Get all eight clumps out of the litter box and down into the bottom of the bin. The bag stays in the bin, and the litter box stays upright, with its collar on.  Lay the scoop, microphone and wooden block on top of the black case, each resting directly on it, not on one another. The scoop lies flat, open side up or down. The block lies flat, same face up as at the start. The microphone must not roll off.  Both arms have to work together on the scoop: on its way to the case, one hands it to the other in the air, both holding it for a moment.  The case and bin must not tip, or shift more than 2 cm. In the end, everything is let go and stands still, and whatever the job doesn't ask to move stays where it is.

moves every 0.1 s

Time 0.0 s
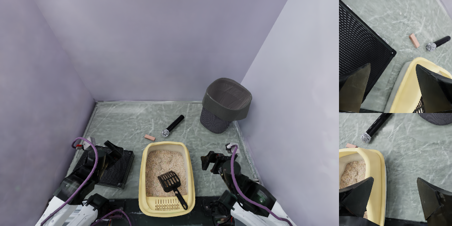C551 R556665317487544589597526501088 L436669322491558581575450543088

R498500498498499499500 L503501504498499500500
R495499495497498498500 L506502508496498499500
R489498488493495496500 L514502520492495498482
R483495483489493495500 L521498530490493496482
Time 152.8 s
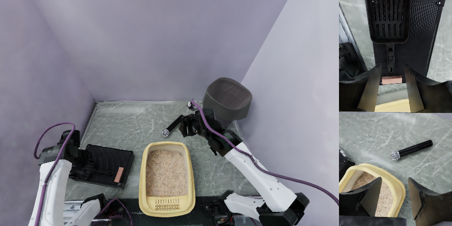C551 R522645349452549573586509550054 L403672308462591515515490598046

R470520477498496504500
R471520477498496504500
R470520477498496504500
R470520476498496504500
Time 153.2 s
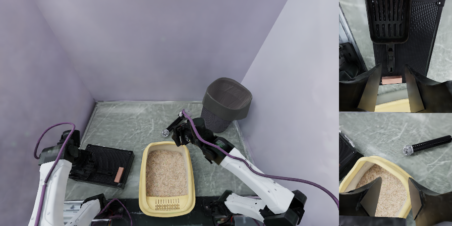C551 R512652341446551567581511557054 L403672308462591515515490598046

R471519477498496504500
R471520476498496504500
R471520477498496504500
R471519477498497505500
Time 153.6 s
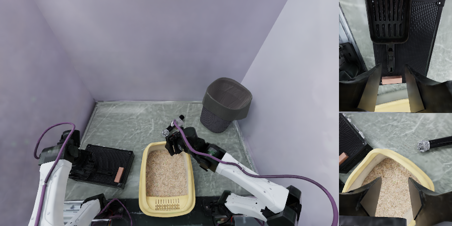C551 R503659332440552560576514564054 L403672308462591515515490598046

R470519477498497505500
R468520477498497505500
R468521479498497505500
R468526481498498504500
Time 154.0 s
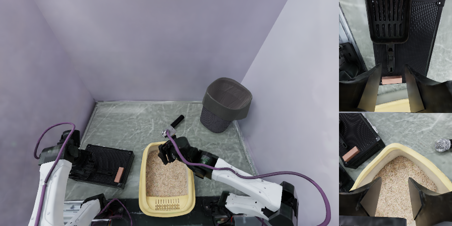C551 R494665323433551555570517570054 L403672308462591515515490598046

R469532483497499504500
R474529487498500504500
R477533492498501505500
R480535497500502506500
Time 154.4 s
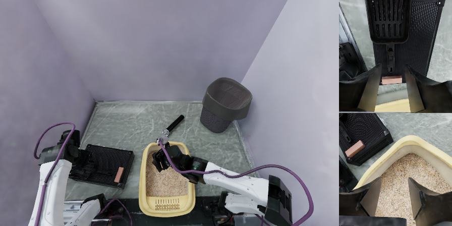C551 R487674318430551551566519572054 L403672308462591515515490598046

R482532500500502506500
R485536503500502505500
R486535507501502505500
R488534507501503505500
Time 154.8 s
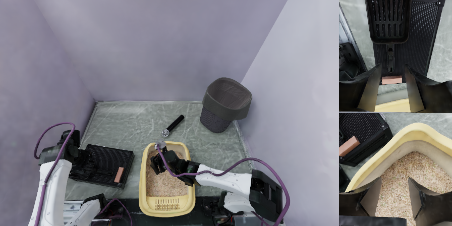C551 R484687318429550550566520573054 L403672308462591515515490598046

R488538509500503504500
R488534510500502504500
R488529511500502504500
R491518507500502504500
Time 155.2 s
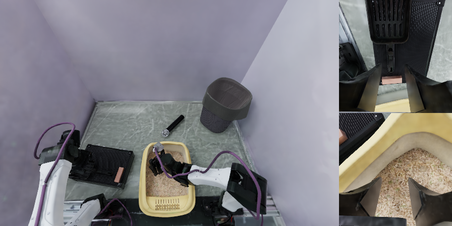C551 R481698320430550550566520572054 L403672308462591515515490598046

R493514507500502503500
R494513506500502503500
R495517506
R496519505
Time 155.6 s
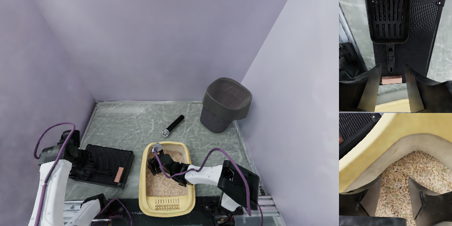C551 R479701322429548551566520572054 L403672308462591515515490598046

R498515504
R498512502498501500500
R499512500498500499500
R500514498498500498500
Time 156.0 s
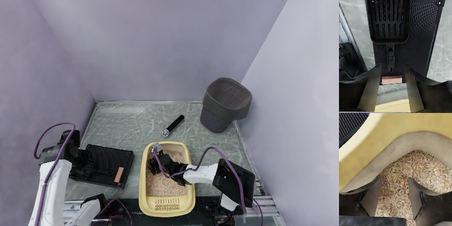C551 R479704322429549551566520572054 L403672308462591515515490598046

R499515498498499498500
R499513498498499498500
R499510498
R499507499
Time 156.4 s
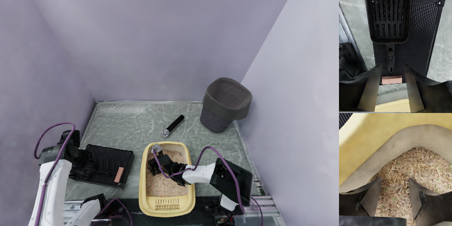C551 R479706322430551550566520572054 L403672308462591515515490598046

R499506500
R500506500
R500506500
R500506500
R500505500
R500505500
R500505500
R500504500
R500504500
R500504500
R500504500
R500504500
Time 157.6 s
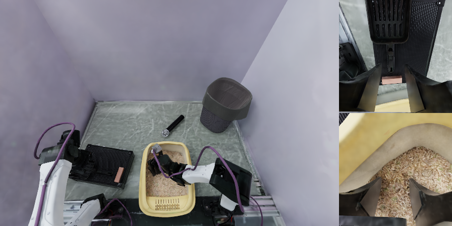C551 R479707322430551549566520573054 L403672308462591515515490598046

R500504500
R500502500
hold
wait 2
R500502500500500500495
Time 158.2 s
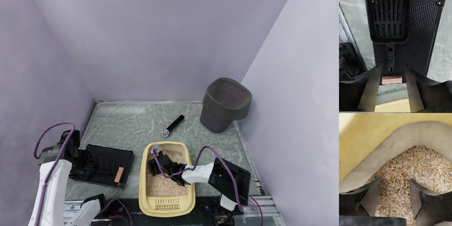C551 R479708322430551549566520573054 L403672308462591515515490598046

R500504500499500499495
R500504500499500499460
R500503499499500499460
R500501500500501500462
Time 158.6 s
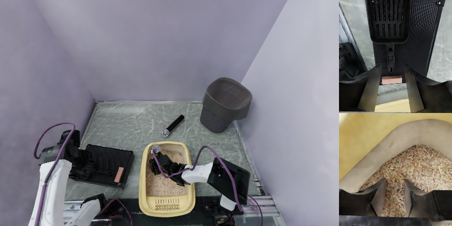C551 R479708322430552549566520572034 L403672308462591515515490598046

R500500500500501500467
R500501500500501500467
R500501500499500500467
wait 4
R503495498
R505489496
R510473493
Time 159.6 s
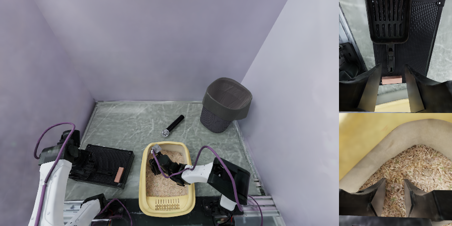C551 R479708321430552549566520572034 L403672308462591515515490598046

R515457489
R517437487
R519428486500501501490
R520429491
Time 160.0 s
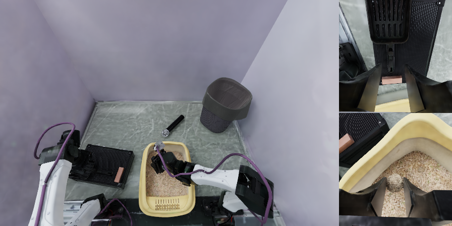C551 R483688319428548550565521573034 L403672308462591515515490598046

R521434495499502497490
R528446505498505494490
R537458512498507493490
R543471520498509492490
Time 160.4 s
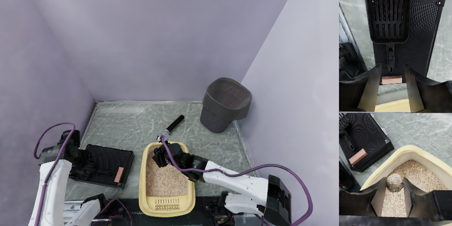C551 R488669322430546554568521570034 L403672308462591515515490598046

R544478522499509492490
R539481521500507493490
R536479521501506495490
R535476522502506496490
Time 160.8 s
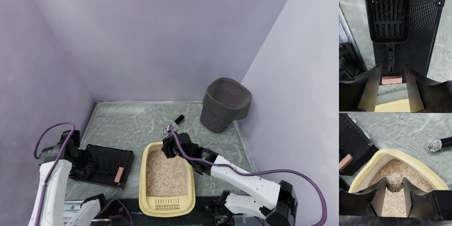C551 R499664331439550561576518562034 L403672308462591515515490598046

R534473522503506497490
R533470522504506498490
R533470521504505498490
R533471521503505498490
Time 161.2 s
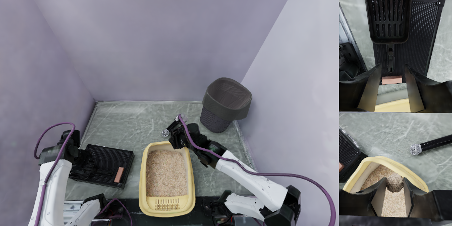C551 R509657341445549567582516555034 L403672308462591515515490598046

R533471521503505497490
R532471521503505497490
R531474520503505497490
R531477521502505497490
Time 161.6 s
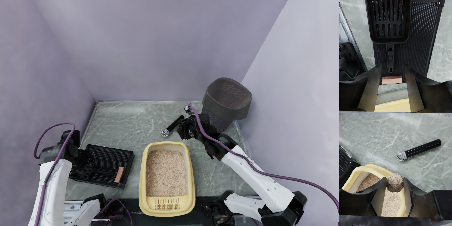C551 R519647349451546574586514548034 L403672308462591515515490598046

R531480522501506496490
R530480522501506496490
R529479522501505496490
R530479522502505497490
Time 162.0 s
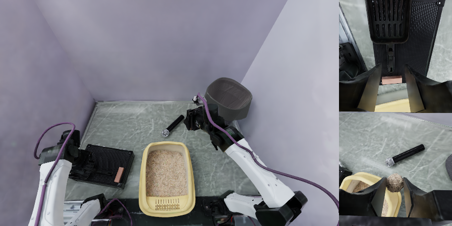C551 R529641358459546579591511541034 L403672308462591515515490598046

R530479522502505497490
R530479522501506497490
R529478522501505497490
R529478522501505497490
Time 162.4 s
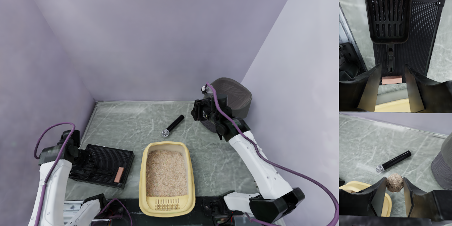C551 R538634368466544583594509533034 L403672308462591515515490598046

R530479521501506497490
R530479521501506497490
R528479520501506497490
R530480522501506497490
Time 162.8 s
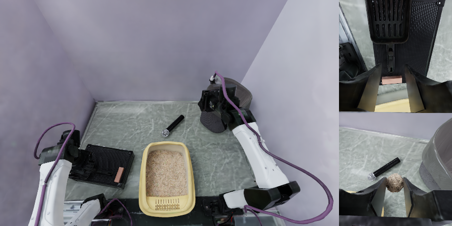C551 R548627377474542587596508525034 L403672308462591515515490598046

R531483522501506497490
R531485522501506497490
R531490523501506497490
R531492524501506497490
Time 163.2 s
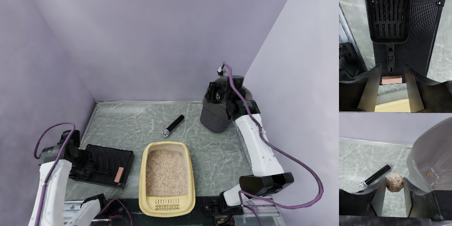C551 R558622386482540590598506517034 L403672308462591515515490598046

R531494524501506497490
R533496525501507497490
R533497525501507497490
R533497525502507498490
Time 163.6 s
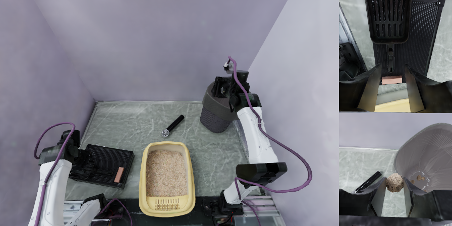C551 R568622395490539591599504509034 L403672308462591515515490598046

R534498526502507498490
R535499527503507497490
R534497527503507497490
R534500528504508497490
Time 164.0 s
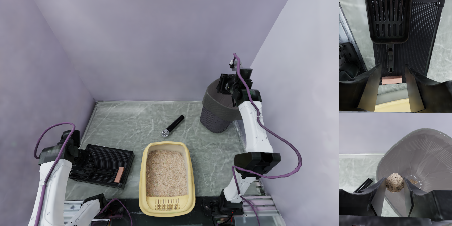C551 R578624405497539592600504502034 L403672308462591515515490598046

R534501529504508497490
R533502526504508497490
R532508525502508497490
R530515522501508497490
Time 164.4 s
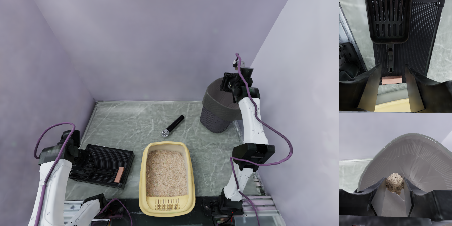C551 R587630413504540592600503495034 L403672308462591515515490598046

R524514517500507497490
R518521511497505498490
R513526507494504498490
R511527504493503499490
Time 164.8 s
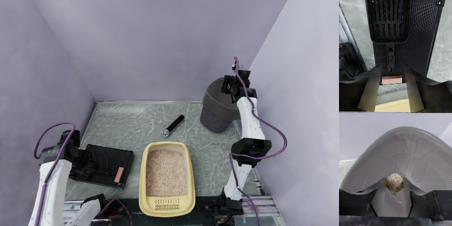C551 R592639417508544589600502490034 L403672308462591515515490598046

R509534501490503499490
R509540498487502500490
R508542496486502500490
R506532495489502500490
